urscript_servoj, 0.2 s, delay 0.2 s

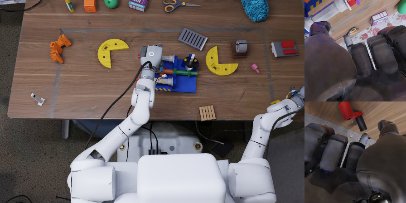R joints -70 -4 27 -114 -69 -41 22, 406 -623 64, 36 -14 -92, 1 99 -14, 30, tips -58 -148 230, -55 -185 229, -25 -142 130, -7 -151 124, 12 -154 121. L joints 51 21 45 -116 87 37 -24, 553 6 128, 42 -7 -90, 90 17 41, 35, tips -55 143 227, -55 188 228, -20 146 129, -1 148 123, 18 153 118. Camera -14 54 1279, 29 -1 -96, -2 -100 0
servoj([-1.2174, -0.0663, 0.4650, -1.9846, -1.1986, -0.7113, 0.3875]) # right
rq_move(176) # right
set_thumb([-0.058, -0.148, 0.230]) # right
set_index([-0.055, -0.185, 0.229]) # right
set_middle([-0.025, -0.142, 0.130]) # right
set_ring([-0.007, -0.151, 0.124]) # right
set_little([0.012, -0.154, 0.121]) # right
servoj([0.8874, 0.3694, 0.7892, -2.0270, 1.5139, 0.6528, -0.4232]) # left
rq_move(161) # left
set_thumb([-0.055, 0.143, 0.227]) # left
set_index([-0.055, 0.188, 0.228]) # left
set_middle([-0.020, 0.146, 0.129]) # left
set_ring([-0.001, 0.148, 0.123]) # left
set_little([0.018, 0.153, 0.118]) # left

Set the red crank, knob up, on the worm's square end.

servoj([-1.1588, -0.0758, 0.5236, -1.9534, -1.1689, -0.7571, 0.4408]) # right
rq_move(169) # right
rq_move(156) # left
set_thumb([-0.054, 0.144, 0.227]) # left
set_index([-0.055, 0.187, 0.227]) # left
